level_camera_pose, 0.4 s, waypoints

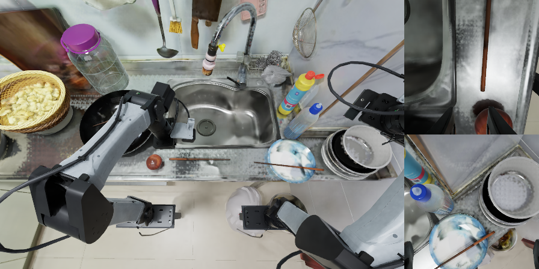R 404 375 207, 34 83 45, 79 0 -61, 98. L -120 584 240, 15 99 -2, 3 -2 -100, 27. Camera 709, -2 91 42, 100 2 0
R601594302534583545579500439098 L470646310515599498503498400027

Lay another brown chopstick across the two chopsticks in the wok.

L489657303499600499499499400028
